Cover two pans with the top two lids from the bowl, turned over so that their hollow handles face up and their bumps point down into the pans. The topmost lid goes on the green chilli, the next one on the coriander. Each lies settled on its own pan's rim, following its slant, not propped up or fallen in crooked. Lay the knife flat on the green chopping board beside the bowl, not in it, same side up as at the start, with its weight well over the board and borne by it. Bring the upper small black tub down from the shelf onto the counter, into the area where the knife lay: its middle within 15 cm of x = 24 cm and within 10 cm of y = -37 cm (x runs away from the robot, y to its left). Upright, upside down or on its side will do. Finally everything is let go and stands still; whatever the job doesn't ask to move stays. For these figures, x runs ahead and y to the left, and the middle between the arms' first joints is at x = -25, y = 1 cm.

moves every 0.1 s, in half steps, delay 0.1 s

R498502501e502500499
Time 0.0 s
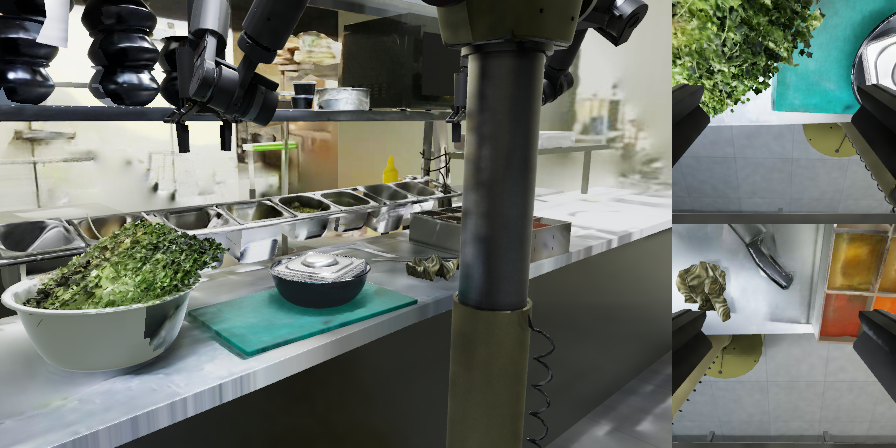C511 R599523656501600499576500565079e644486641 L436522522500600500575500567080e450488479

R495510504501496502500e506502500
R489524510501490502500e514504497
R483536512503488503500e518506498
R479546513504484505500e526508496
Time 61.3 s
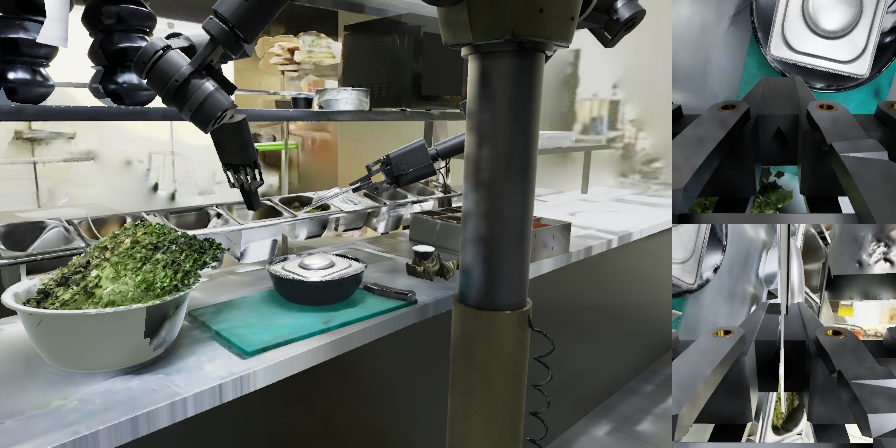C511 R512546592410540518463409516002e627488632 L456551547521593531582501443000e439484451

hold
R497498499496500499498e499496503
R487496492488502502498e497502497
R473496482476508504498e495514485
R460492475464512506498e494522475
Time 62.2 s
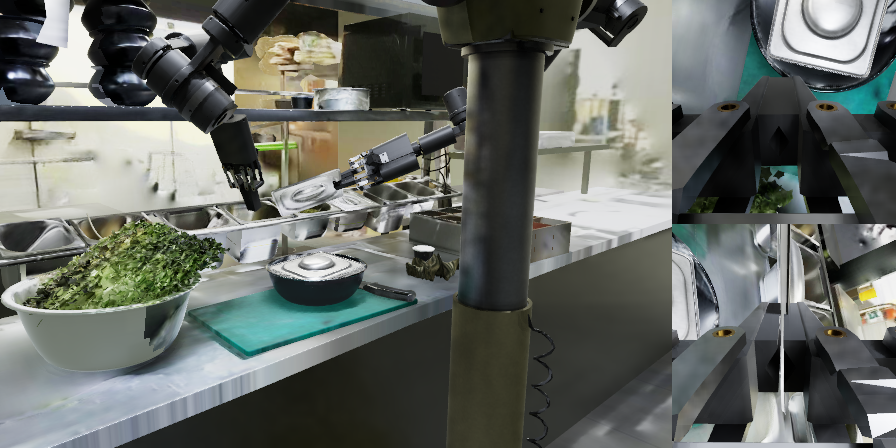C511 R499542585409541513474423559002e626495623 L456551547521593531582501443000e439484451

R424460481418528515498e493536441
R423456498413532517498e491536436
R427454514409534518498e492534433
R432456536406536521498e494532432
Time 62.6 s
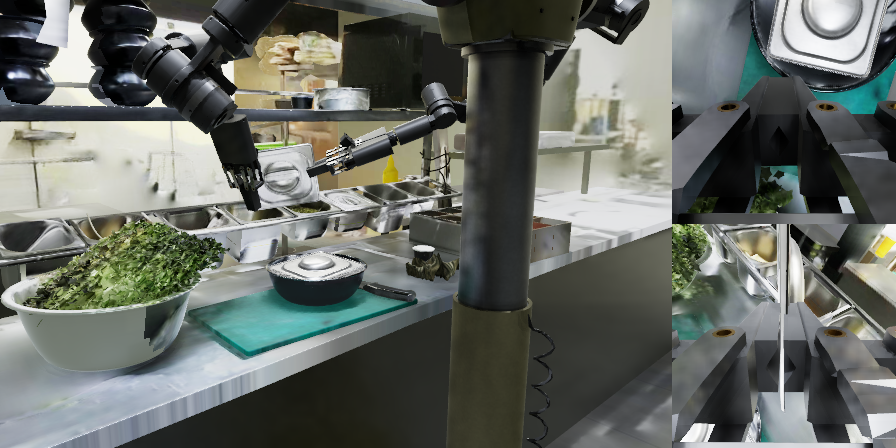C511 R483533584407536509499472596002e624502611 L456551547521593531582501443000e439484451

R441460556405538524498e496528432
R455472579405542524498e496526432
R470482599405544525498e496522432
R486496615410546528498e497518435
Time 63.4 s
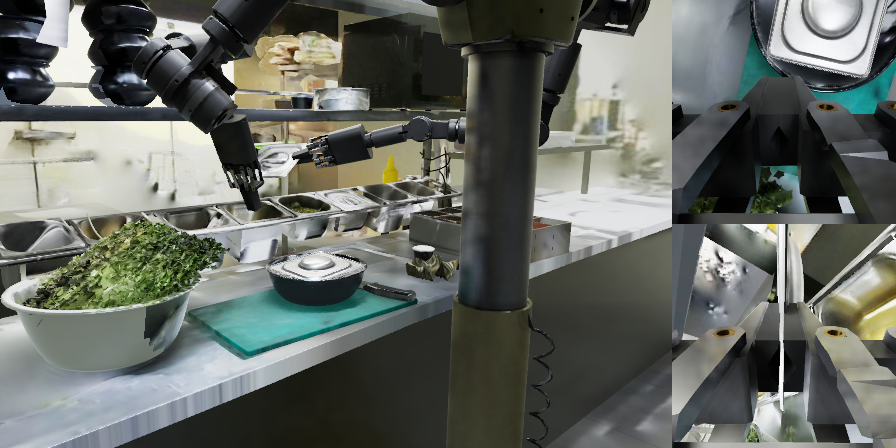C511 R474531626409523533535588534002e623511584 L456551547521593531582501443000e439484451

R559558607444544523498e499504460
R559558588456538519498e499502466
R555552568469530515498e500502475
R543538547476522510498e502502482
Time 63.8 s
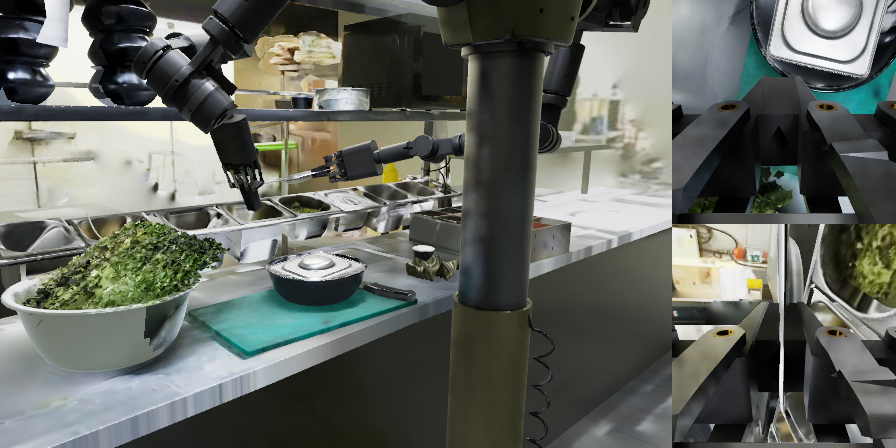C511 R487543647418525551524597490002e623512576 L456551547521593531582501443000e439484451

R525522523485512507498e501500489
R509506508494504502498e501500496
hold
R497496497
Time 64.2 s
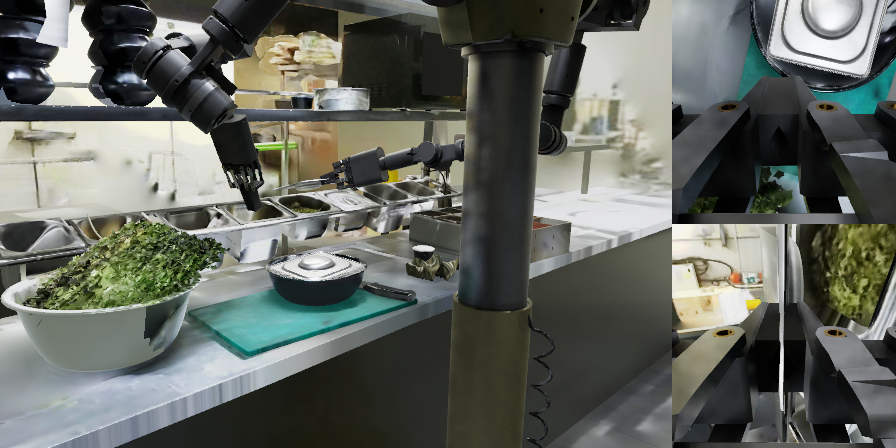C511 R492548652421528555519596479002e623512574 L456551547521593531582501443000e439484451

R495498497
R495496497
R497498499
hold
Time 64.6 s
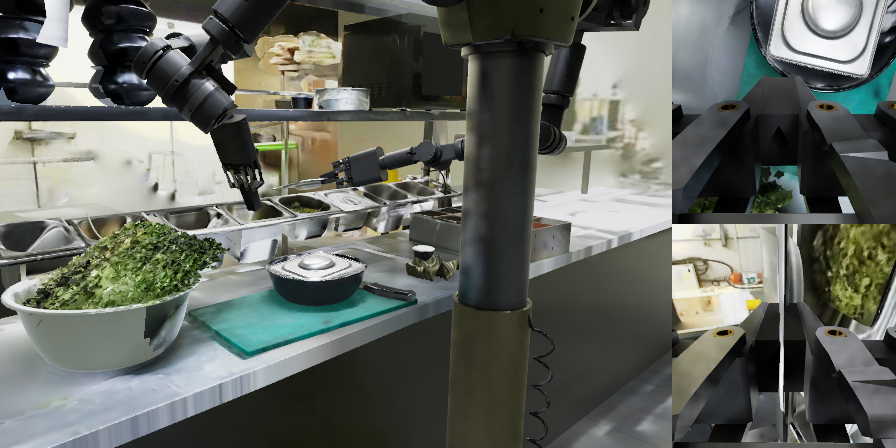C511 R491547652421528555519596479002e623512574 L456551547521593531582501443000e439484451

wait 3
R497510505
R494518513
R491520516
R495512510
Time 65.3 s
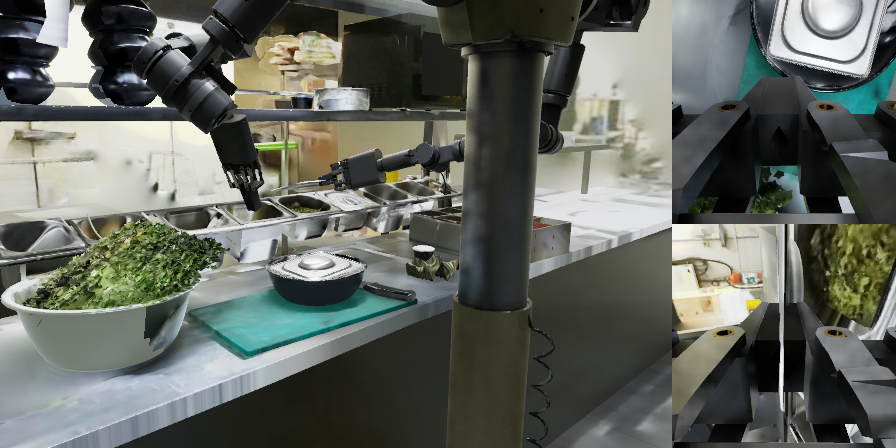C511 R490550653421528555518596478002e622511576 L456551547521593531582501443000e439484451

R495512510503500501498
R494520513
R492522515
R494512508
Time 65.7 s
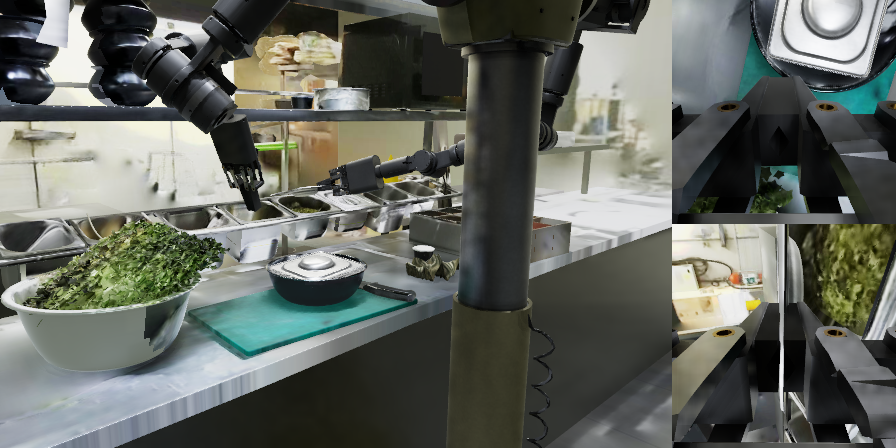C511 R489554655421527555518596479002e620511581 L456551547521593531582501443000e439484451

R499514503492498494514
R499524498484498489514
R498528501480500484528
R497530503479500482519
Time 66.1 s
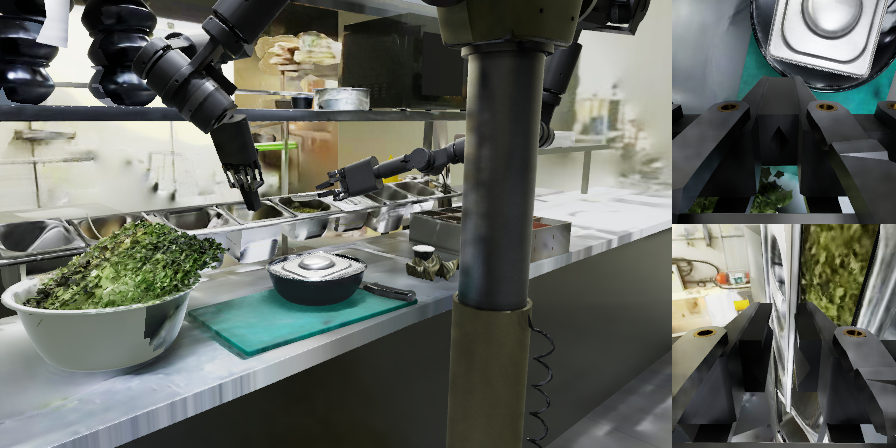C511 R489558656422535552524593472016e619510583 L456551547521593531582501443000e439484451

R496518501485500488511
R497518503482498485512
R494524506474498479511
R494512506484500489508
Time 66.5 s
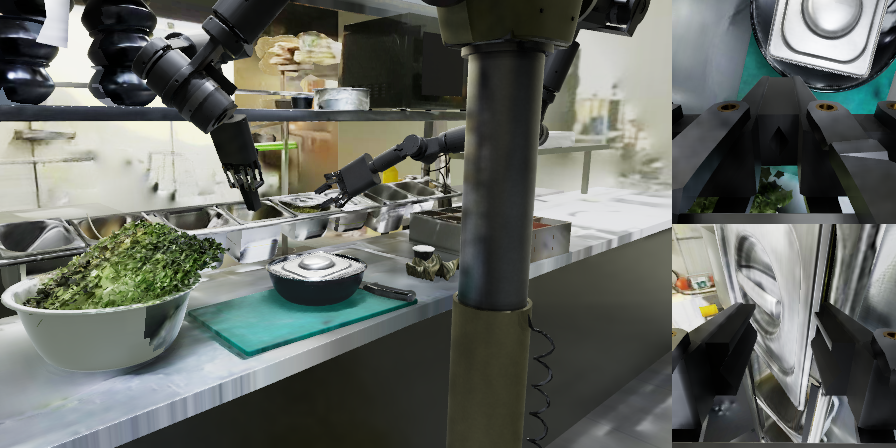C511 R488563657428552545535584459036e613506584 L456551547521593531582501443000e439484451

R496510501483500487500
R499520498474500479500e466466549
R501516497477500482500e474468555
R507518496484498484500
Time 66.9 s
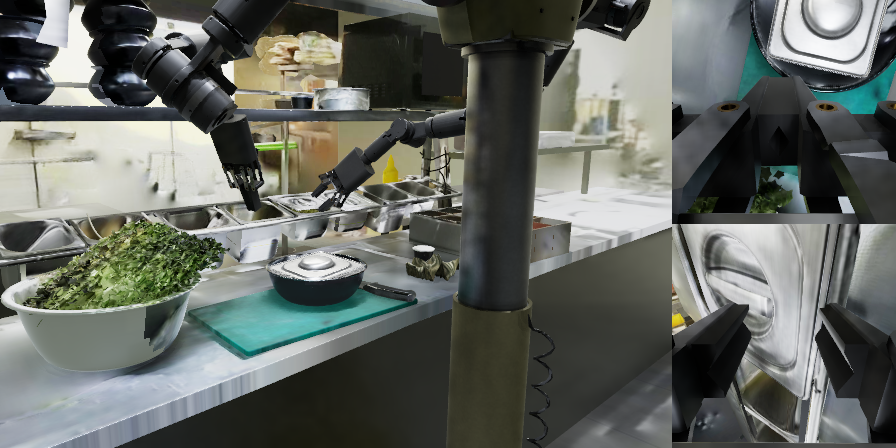C511 R487566657434566536544572446040e605500590 L456551547521593531582501443000e439484451

R508520493490498491500
R505516496
R506514494
R509510489e518512509
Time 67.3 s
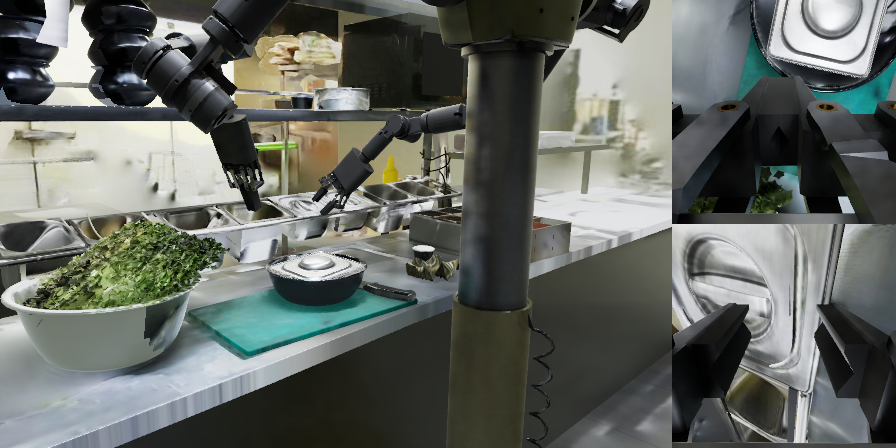C511 R488569656438572531548567443040e604498593 L456551547521593531582501443000e439484451

R530478465500500500508e546538485
R552448442499500498508
R558434434499500498521
R554426440500500500517
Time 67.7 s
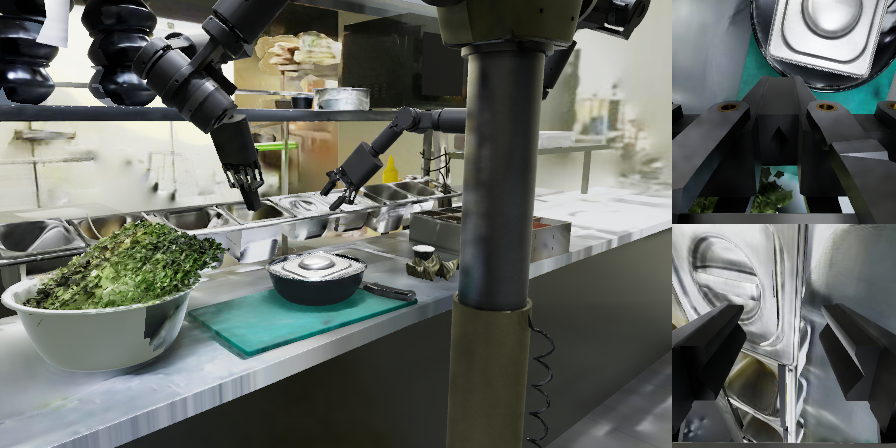C511 R496563648438572532548566443048e612505589 L456551547521593531582501443000e439484451

R550422441500500500526e542526482
R552422440499500498517e539520496
R532454468501498497512
R509490495
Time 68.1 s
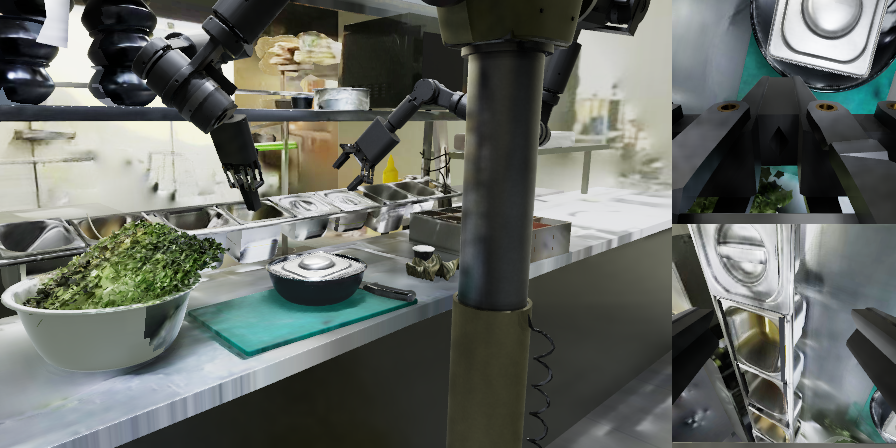C511 R505546636438572531548567443075e619510584 L456551547521593531582501443000e439484451

hold
hold
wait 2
L506510504
L512520511
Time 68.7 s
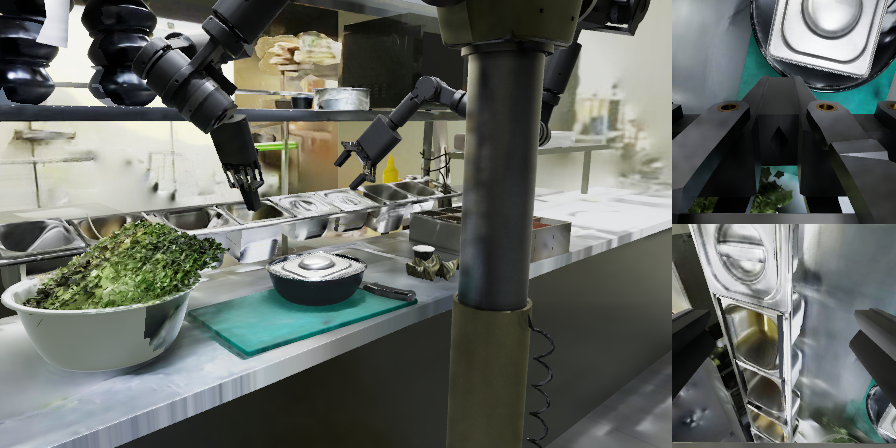C511 R505545635438572531548566443076e620510584 L457551547521593531582501443000e439484451

L515522512
L513522513
L513522513
L515522512
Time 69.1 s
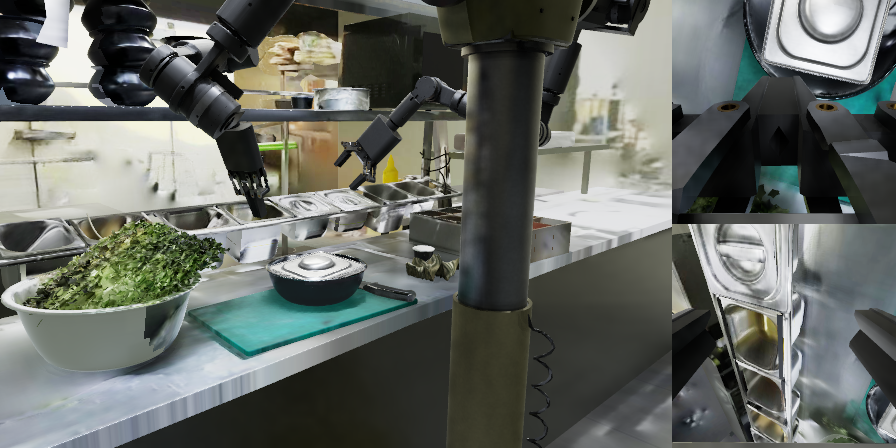C511 R505546635438572531548566443076e620510584 L459556549521593531582500443000e441487453

L512520511
L511520509
L512522511
L515522512e504504511
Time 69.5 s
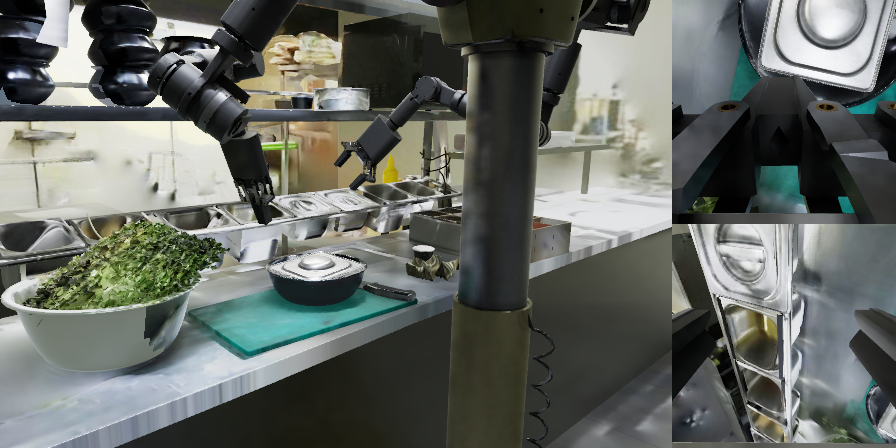C511 R505546635438572531548566443076e620510584 L462560551521593531582500443000e443489455

L515522512e502502512
L513522513
L513522513
L512518511
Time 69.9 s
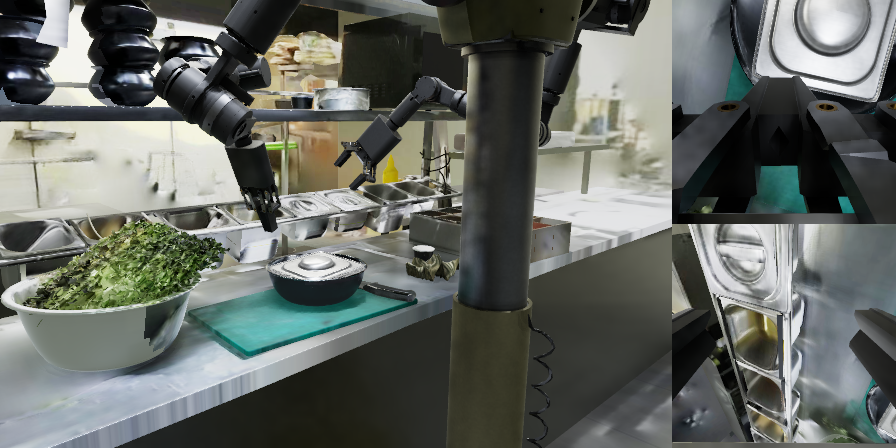C511 R505546635438572531548566443076e620510584 L465565554521593531582500443000e444490457

L512520511
L512522511
L514522510
L515522512
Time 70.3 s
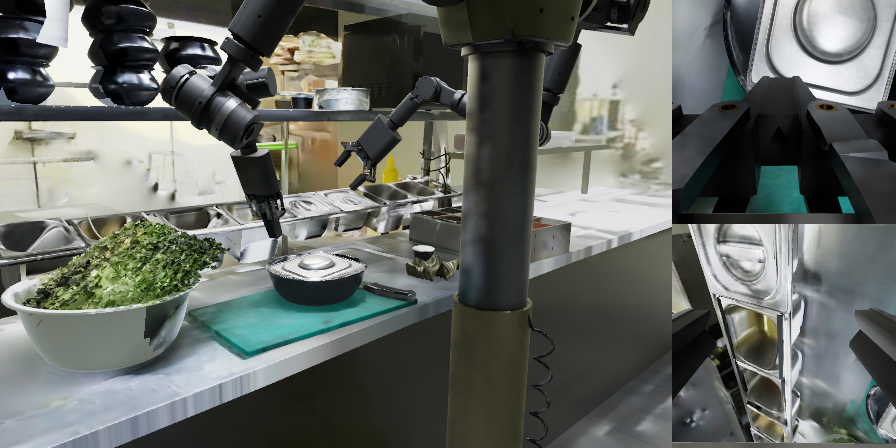C511 R505546635438572531548566443076e620510584 L467569556521593531582500443000e446493459

L513522513
L513522513
L512520511
L511520509
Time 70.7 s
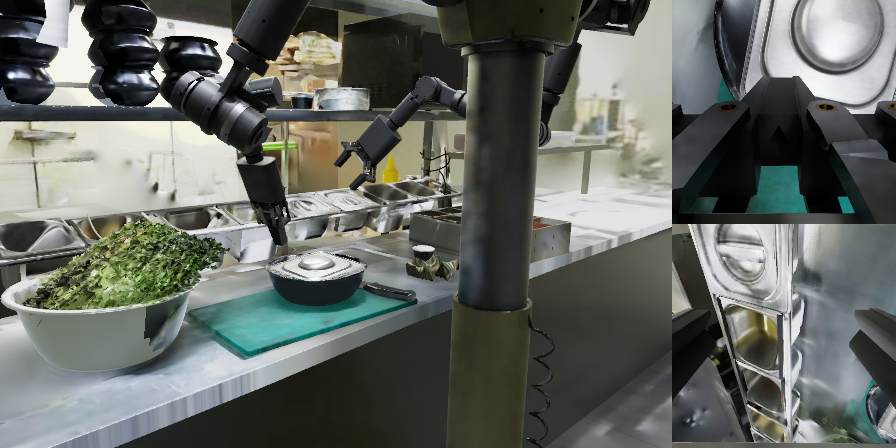C511 R505546635438572531548566443076e620510584 L470574558521593531582500443000e449495461

L511520509
L511520509e521516512
L510518509e523518511
L510516509
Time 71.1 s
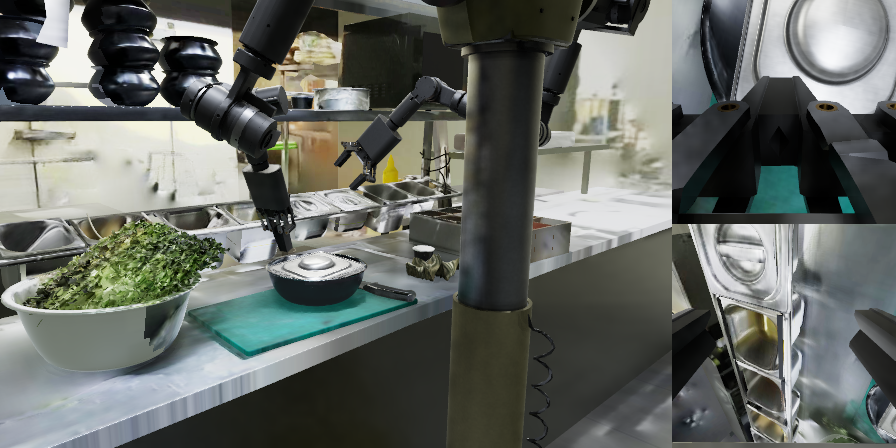C511 R505546635438572531548566443076e620510584 L472578560521593531582500443000e452497463

L509514508
L506514506
L506512504
L506510504
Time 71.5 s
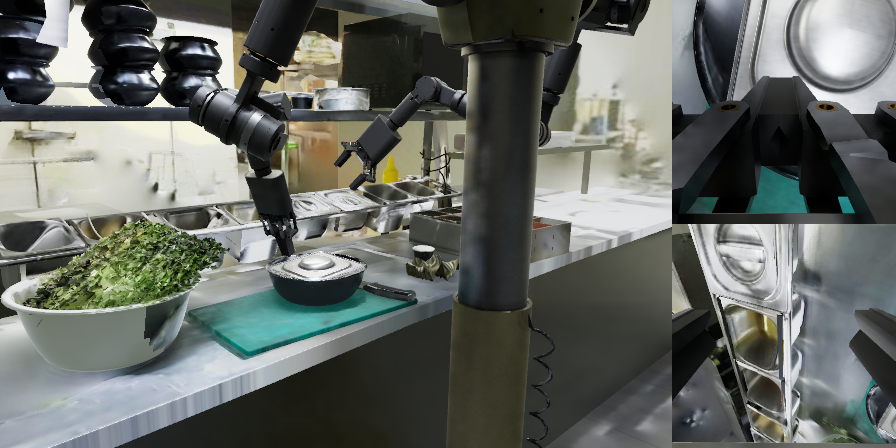C511 R505546635438572531548566443076e620510584 L474581562521593531582500443000e454499464

L503510503
L501510502
L503510501
L503508501
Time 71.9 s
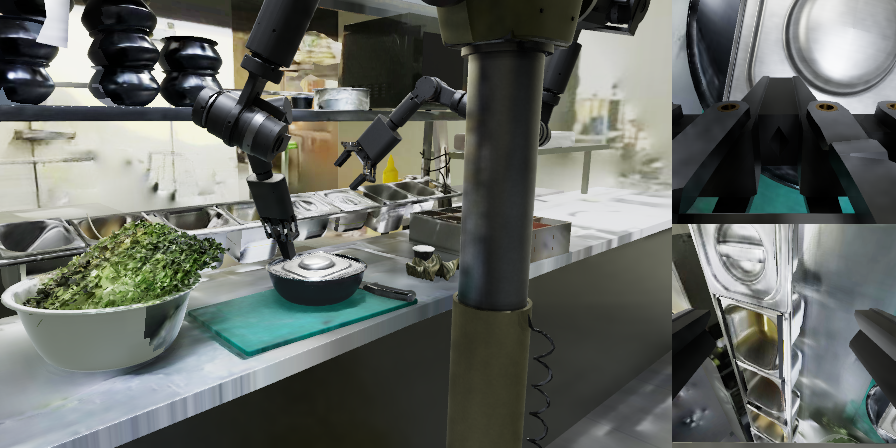C511 R505546635438572531548566443076e620510584 L474583562521593531583500443000e455500465

L501508502
L501508502e512508504
L500506500e511508503
L502506499
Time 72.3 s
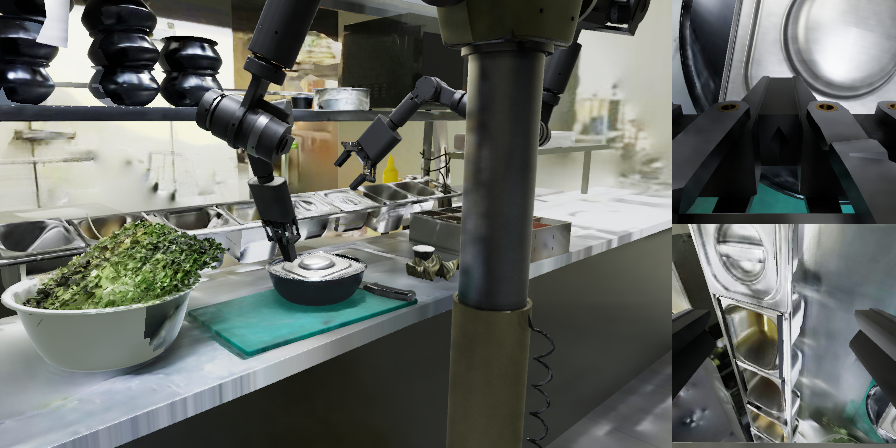C511 R505546635438572531548566443076e620510584 L475585563521593531582500443000e456501465

L500506500
L501504502
L501504502
L500504500
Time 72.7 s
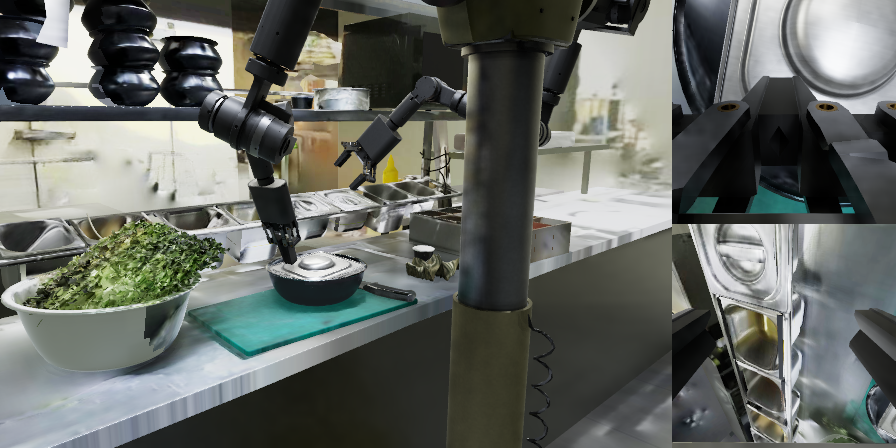C511 R505546635438572531548566443076e620510584 L475586562521593531582500443000e457501465

L500506500
L500506500
L502504499
L503504501
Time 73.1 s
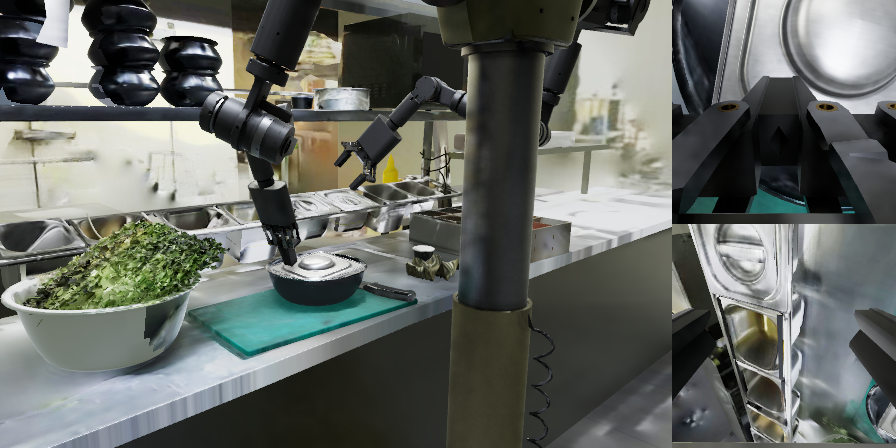C511 R505546635438572531548566443076e620510584 L475587562521593531582500443000e457502465

L501506502
L500504500
L500502500
hold
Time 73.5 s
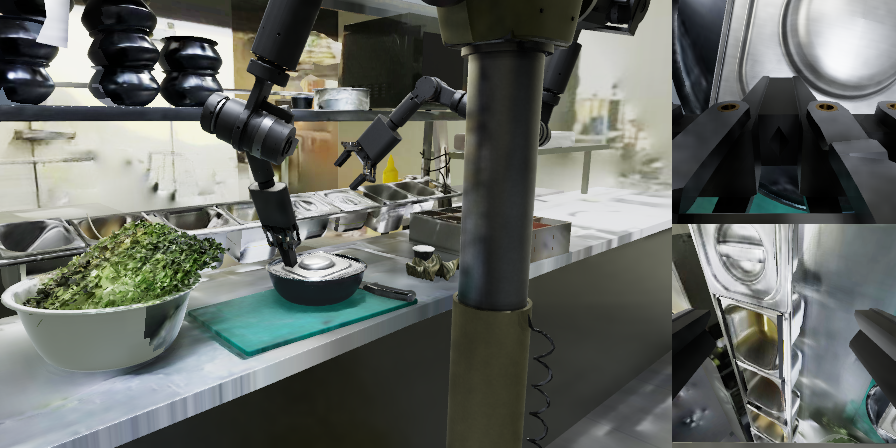C511 R505546635438572531548566443076e620510584 L475588563521593531582500443000e458502466

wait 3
L497502503
L496506506
L497506503
hold
L501500491499498498500
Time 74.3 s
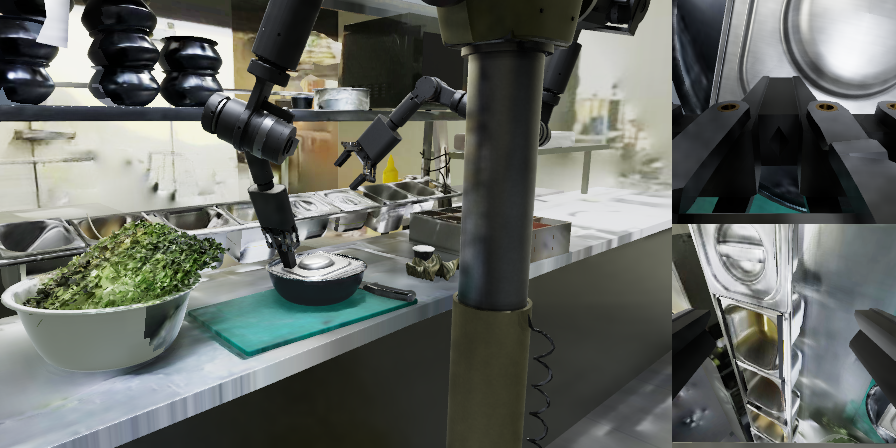C511 R505546635438572531548566443076e620510584 L474589563521593531582500443000e458502466

L505500484499494498500
L504502486
L504502488500496500500
L504502488500494500500
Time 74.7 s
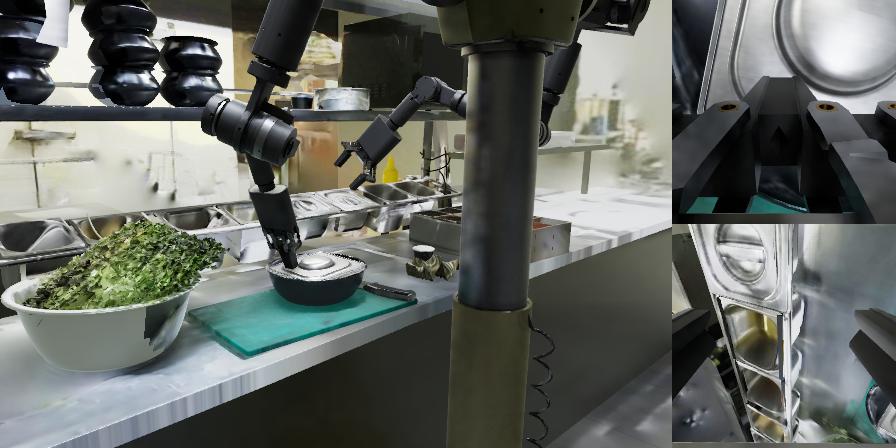C511 R505546635438572531548566443076e620510584 L475589561521593531584499446000e458503464

L504504488
L504502488500496500500
L505500490
L503504491498496501500
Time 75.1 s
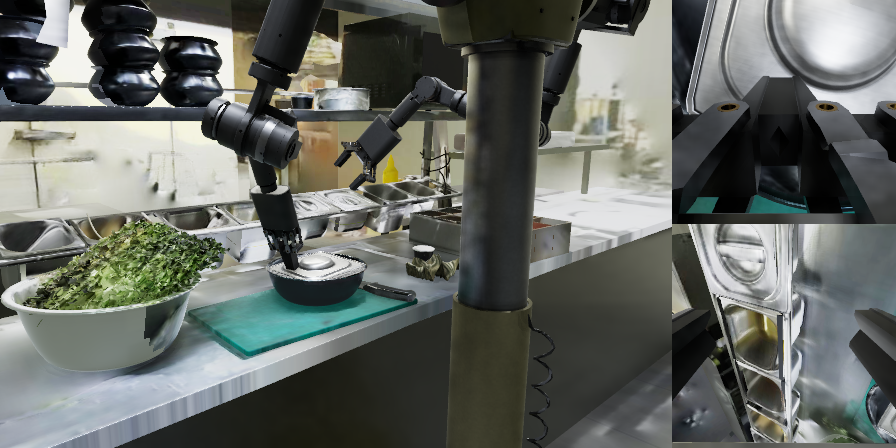C511 R505546635438572531548566443076e620510584 L476589559520592532586499449000e459504461

L504504492
L504502492500498500500
L504502492500496500500
L502502493
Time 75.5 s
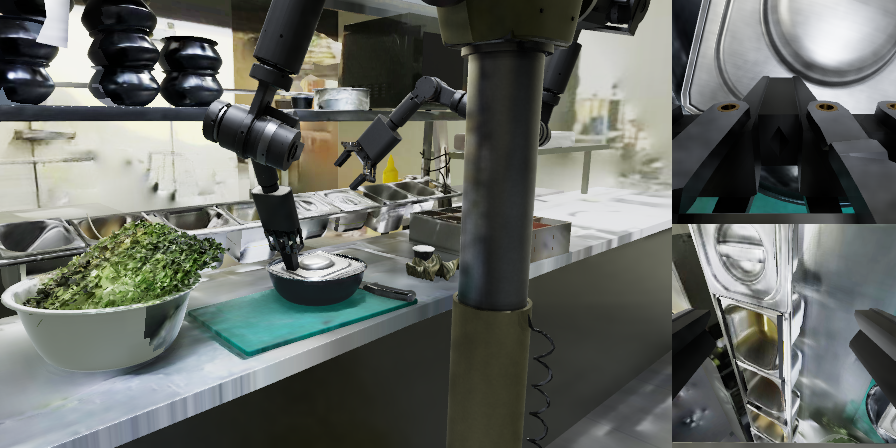C511 R505546635438572531548566443076e620510584 L476589558519593533587500451000e460505459

L502500493
L502500493
L502502493500498500500
L503502495
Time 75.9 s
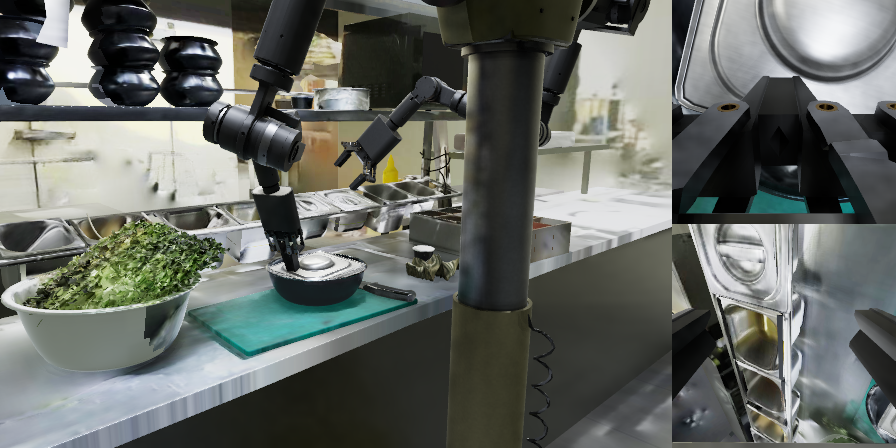C511 R505546635438572531548566443076e620510584 L477589557518593533588500452000e461505457

L503502495500498500500
L503500495
L503500495500496500500
L503502495
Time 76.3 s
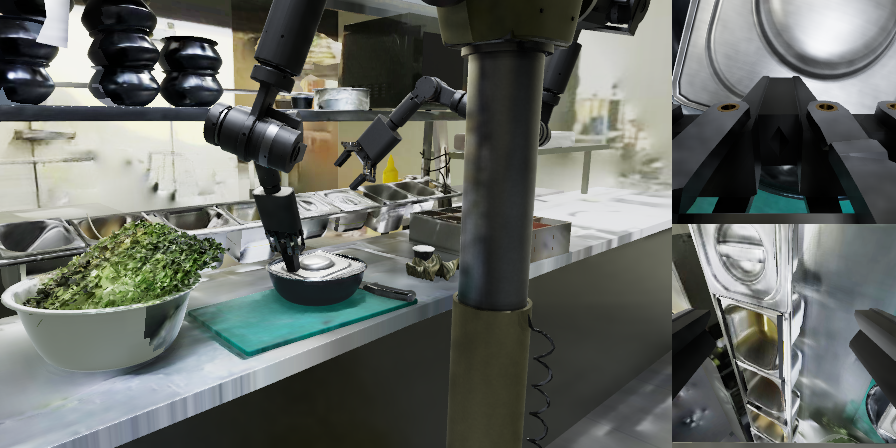C511 R505546635438572531548566443076e620510584 L477589556517593534588500453000e461506456

L503502495
L503500495
L503500495500498500500
L503502495
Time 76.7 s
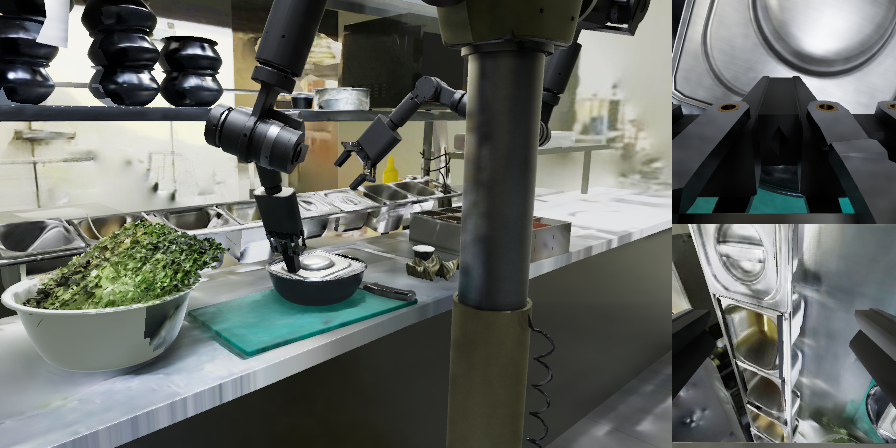C511 R505546635438572531548566443076e620510584 L477589555517593534589501454000e462506455

hold
hold
hold
hold
L500500500
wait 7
L499504498
L499510498
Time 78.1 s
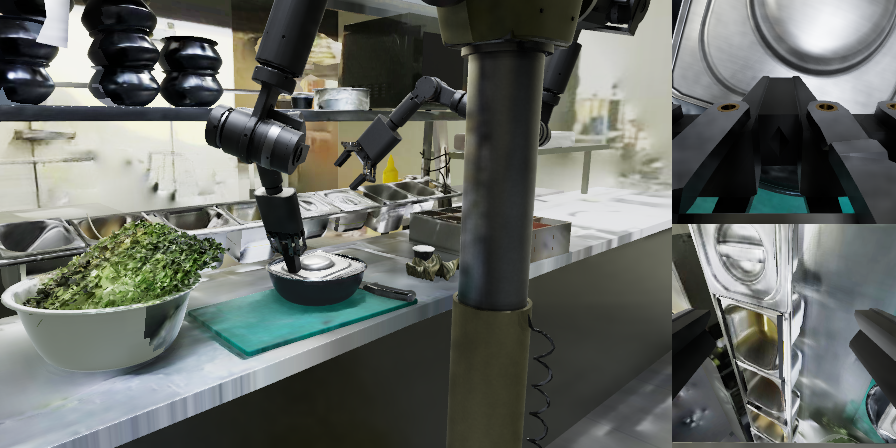C511 R505546635438572531548566443076e620510584 L478589555517592534589501455000e462507454

L505508490500496500500
L510502480500494500500
L510504480
L513504481500496500500
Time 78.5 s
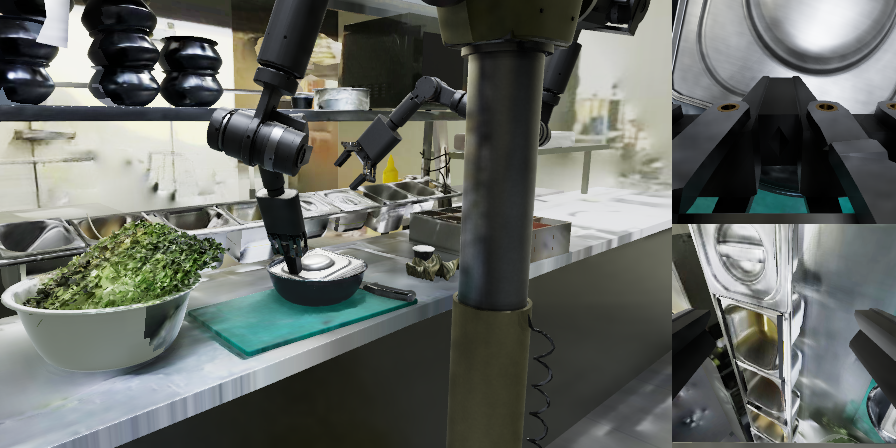C511 R505546635438572531548566443076e620510584 L479590553516592536590501457000e463508452

L516502478500494500500
L515504480
L515504482498496501500
L521502480498494501500
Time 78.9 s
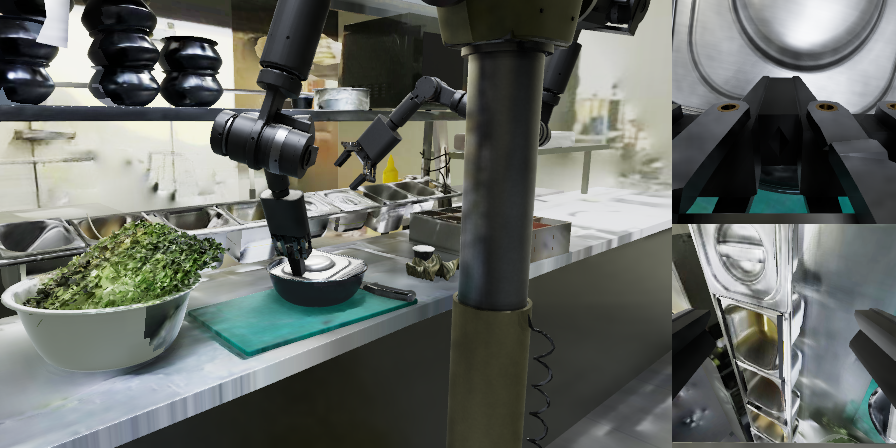C511 R505546635438572531548566443076e620510584 L481590550514592536592501461000e465509448

L516502484
L508502491
L503500495
L503484495
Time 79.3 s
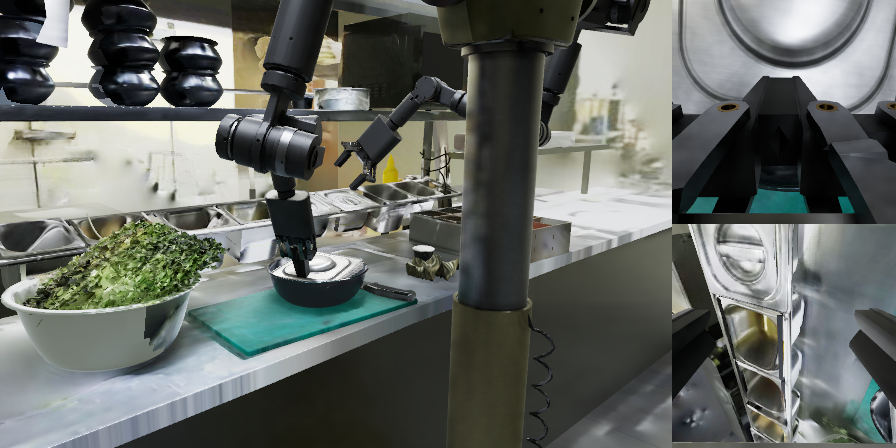C511 R505546635438572531548566443076e620510584 L483590548513592536593501462000e467510446

L501466497
L484450503
L465440510
L457434510500498500540
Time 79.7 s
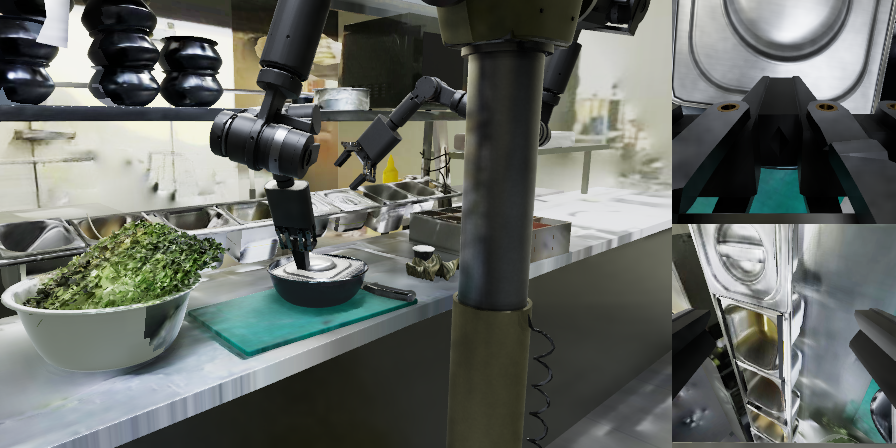C511 R505546635438572531548566443076e620510584 L482583547514593534592500462000e464508447

L457434510500498500540
L458436512502500499540
L459436510502500499540e454464513
L475462506500500500538e467474509
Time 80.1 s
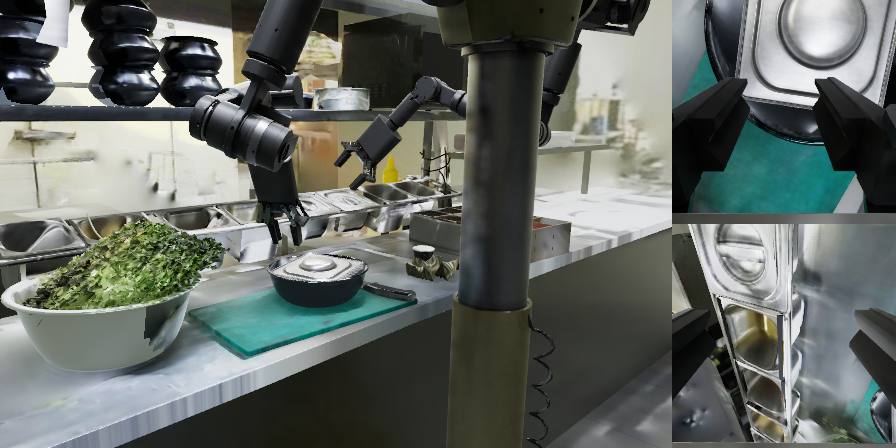C511 R505546635438572531548566443076e620510584 L473570549514593535593500463045e457503449

L491488503501500502528
L500500500500500500512
hold
hold
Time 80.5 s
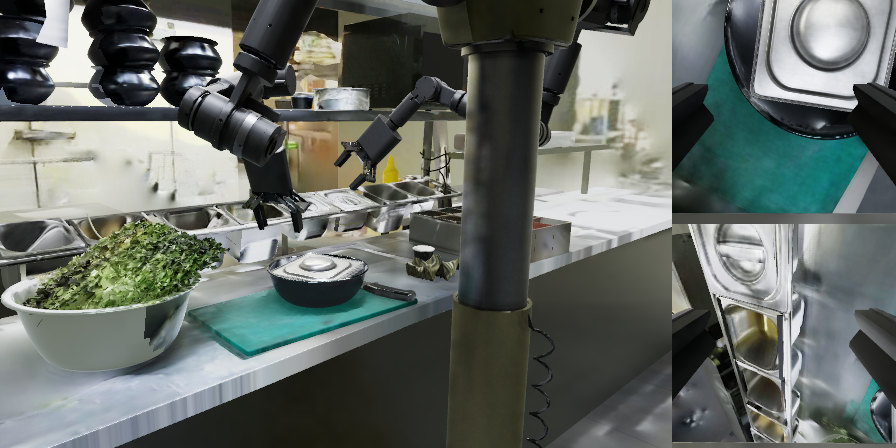C511 R505546635438572531548566443076e620510584 L471566549514593535593500463077e454500450

hold
hold
hold
hold
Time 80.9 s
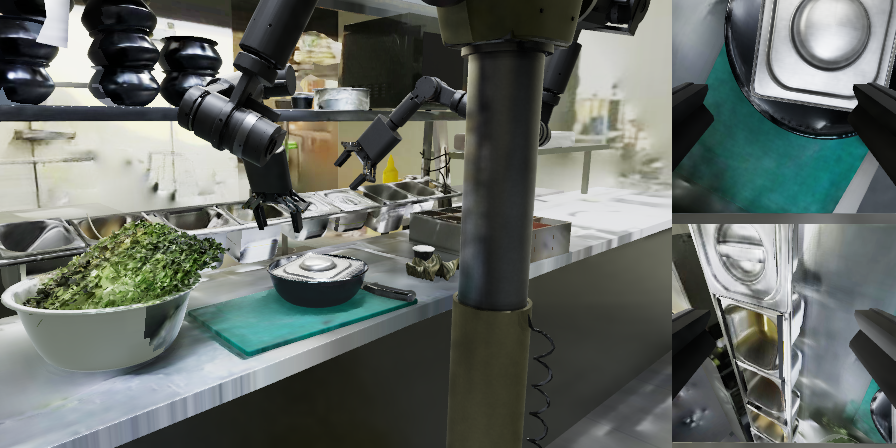C511 R505546635438572531548566443076e620510584 L471566549514593535593500463077e454500450

hold
hold
hold
hold
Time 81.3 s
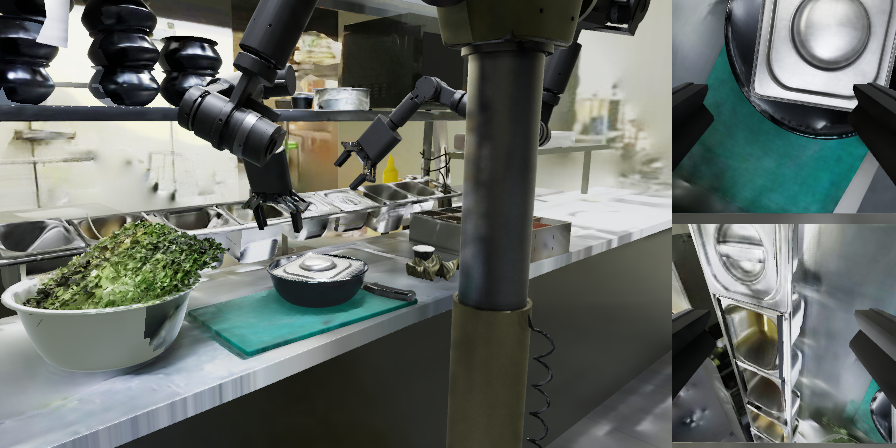C511 R505546635438572531548566443076e620510584 L471566549514593535593500463077e454500450

hold
hold
hold
hold
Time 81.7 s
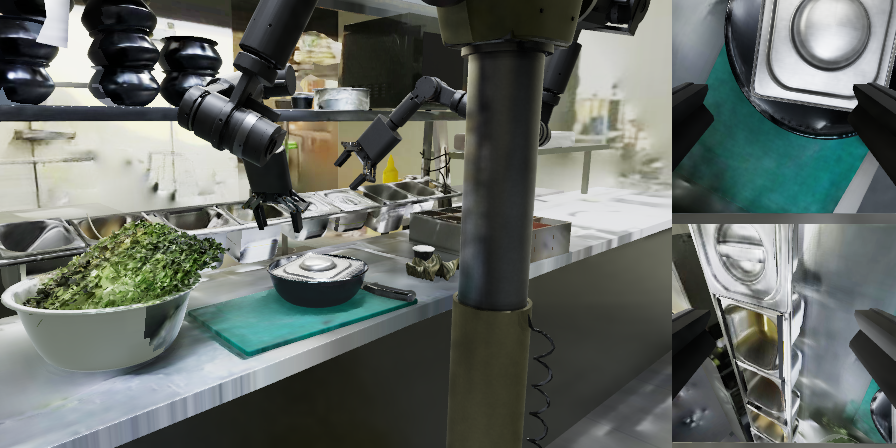C511 R505546635438572531548566443076e620510584 L471566549514593535593500463077e454500450

done
